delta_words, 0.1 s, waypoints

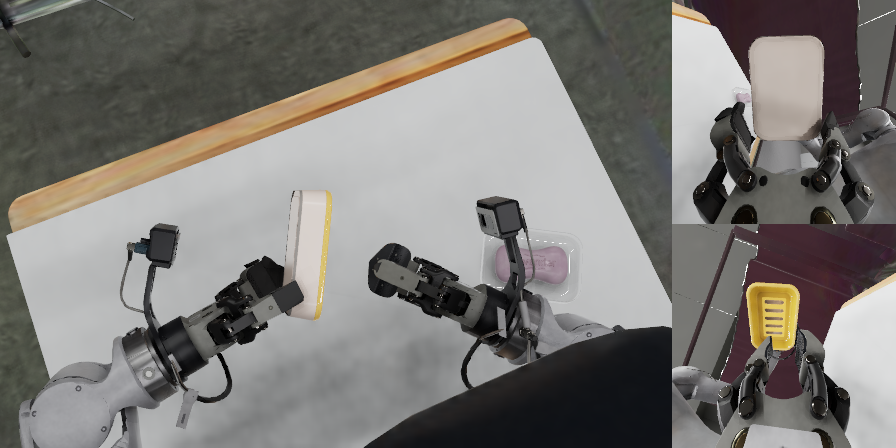R 47 866 187, -90 -24 35, -11 93 35, 32. L -46 838 164, 86 -3 51, 15 -94 -31, 95. Camera 1097, 0 97 26, 100 0 0

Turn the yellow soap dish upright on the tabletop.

R tipaway 0 close 1 L right 5 up 12 away 6 tipaway 1 cw 2 tipright 6 close 40
